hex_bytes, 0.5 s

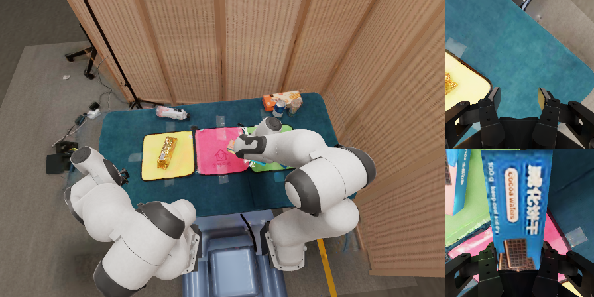R 109 1103 543, -22 97 10, -43 0 -90, 47. L -488 1034 343, -1 100 0, -72 -1 -69, 52. Camera 1228, -2 89 46, 100 2 0

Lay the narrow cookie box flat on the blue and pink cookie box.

A6353576A893802A3B727800800800800800800648
